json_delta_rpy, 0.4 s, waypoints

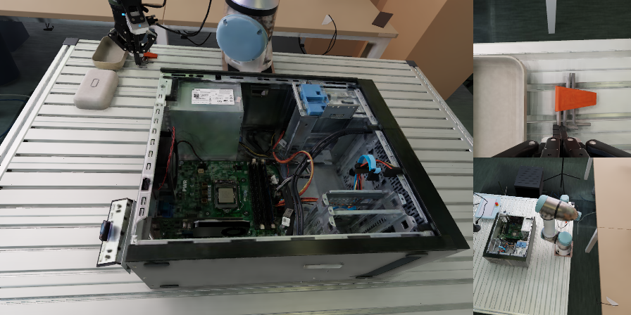R 332 39 17, 0 1 -100, -100 3 0, 3. Camera 129 734 483, -12 -59 -80, -99 6 10

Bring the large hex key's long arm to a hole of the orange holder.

{"arm": {"position": {"x": -0.5, "y": -0.2, "z": 0.2}, "grip": 0.19}}
